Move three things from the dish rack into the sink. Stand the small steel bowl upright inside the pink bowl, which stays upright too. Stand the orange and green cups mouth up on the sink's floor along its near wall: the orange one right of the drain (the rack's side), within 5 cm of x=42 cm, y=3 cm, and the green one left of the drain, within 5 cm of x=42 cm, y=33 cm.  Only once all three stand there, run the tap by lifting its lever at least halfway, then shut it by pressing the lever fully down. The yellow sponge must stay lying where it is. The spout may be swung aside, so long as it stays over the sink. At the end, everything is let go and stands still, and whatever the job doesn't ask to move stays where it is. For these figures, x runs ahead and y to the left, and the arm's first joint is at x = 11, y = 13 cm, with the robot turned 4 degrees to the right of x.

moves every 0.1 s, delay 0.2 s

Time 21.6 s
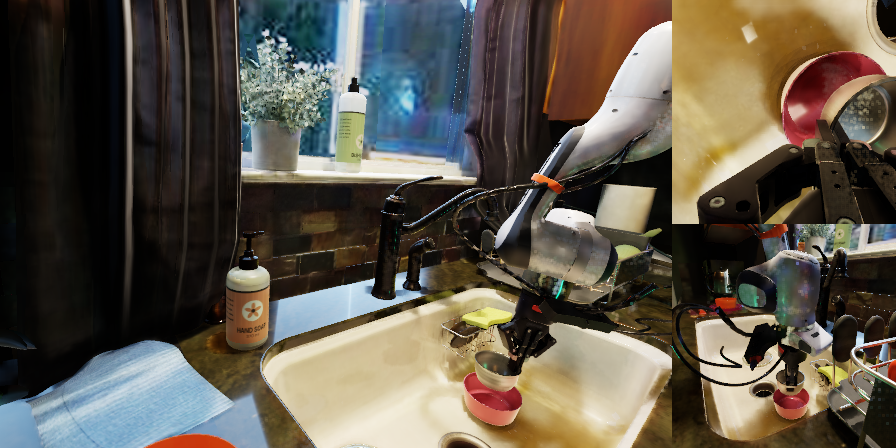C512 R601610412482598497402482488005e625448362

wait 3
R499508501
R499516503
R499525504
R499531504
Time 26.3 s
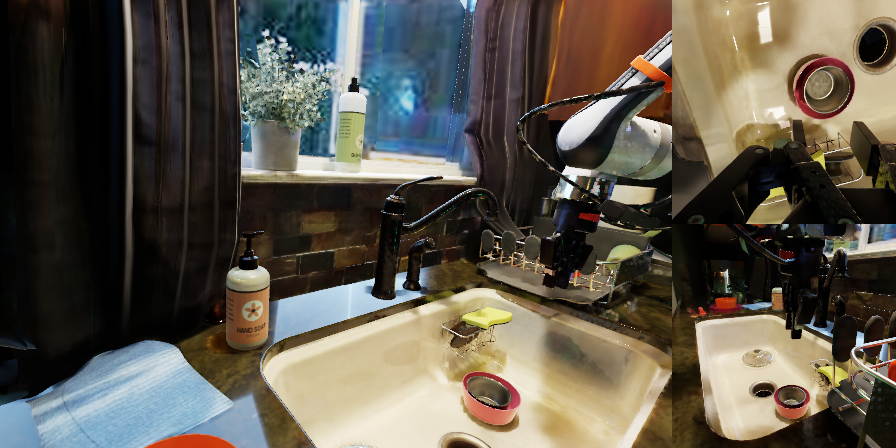C512 R617559414488599493412486455043e642430322

R568438526493458494525
R573447530491456494525
R578455534490454494516
R583468539488453495511
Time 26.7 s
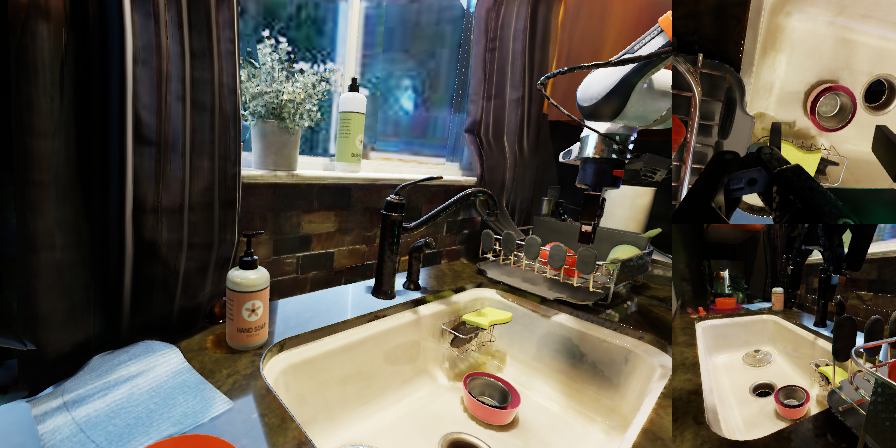C512 R634539422495599488437487423073e645430319

R586478541487453495500
R588488543485453495500
R589494544483453496500
R590497544482454497500
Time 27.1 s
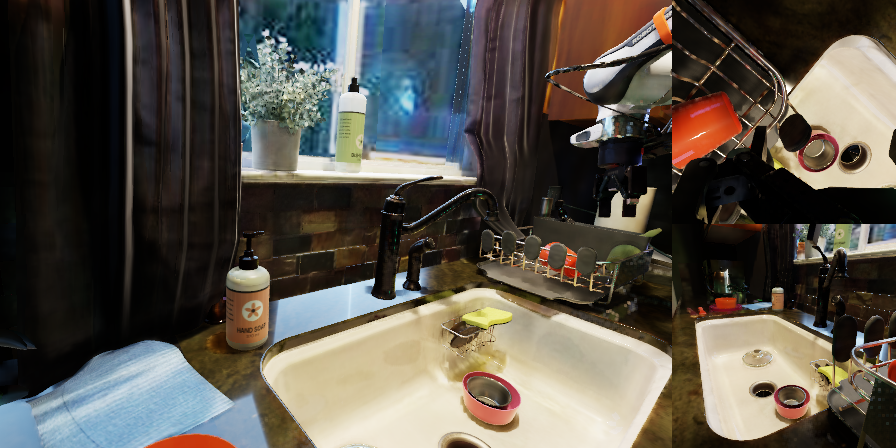C512 R657528433504598482481483403088e644431330

R590498544481455498500
R589505543481458499500
R588511541481461499500
R573526532485473498500
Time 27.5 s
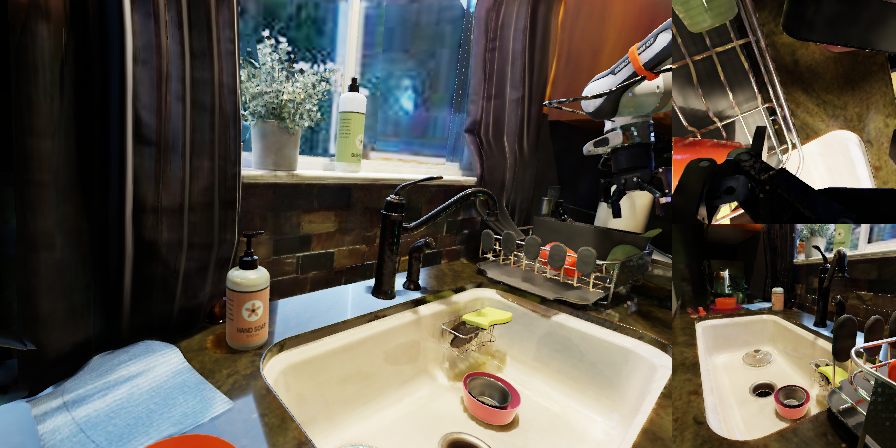C512 R682529446514596474529471409088e645439349

R558538523489484497500
R540536514492492496500
R528528510495496496500
R517511507498498496500
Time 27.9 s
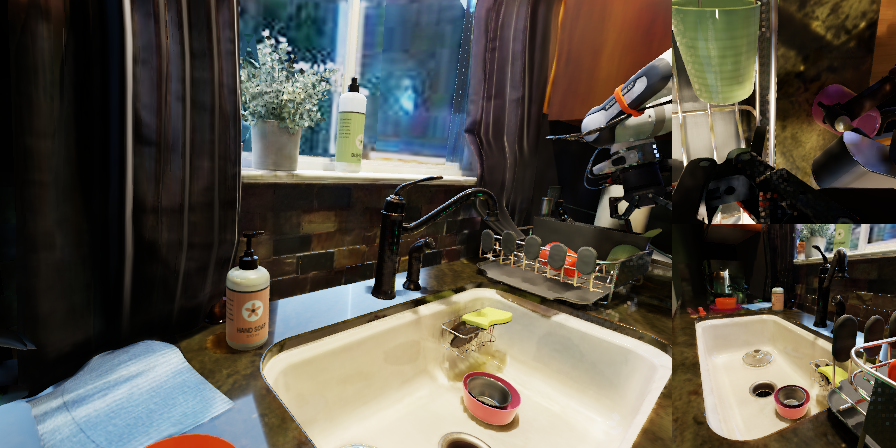C512 R702540455520592468553462424088e649450366

R510498505499499496500
R507489503500500496500
R505487502500500496500
R506488500500501496500
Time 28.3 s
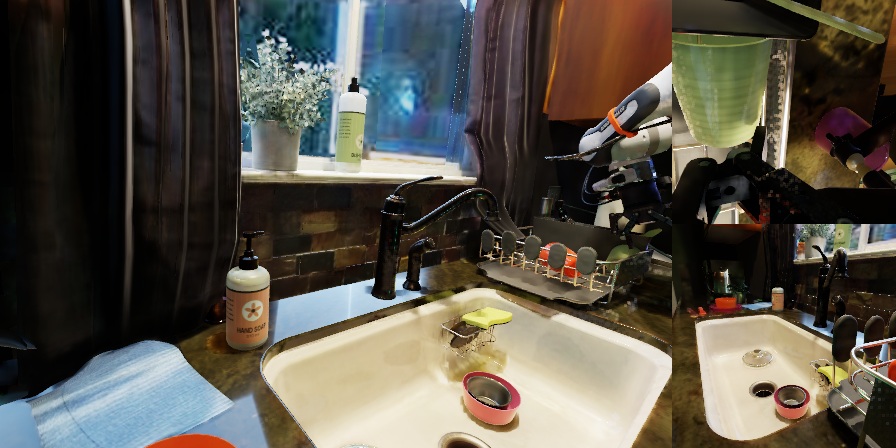C512 R706548457522591466555459427088e650455371

R505489498499501497500
R505490498499501497500
R505490498499501497500
R505490497499501497500
R505490497499501497500
R505490497499501497500
R505490497499501497500
R505490497499501497500
R505491497499501497500
R503493496
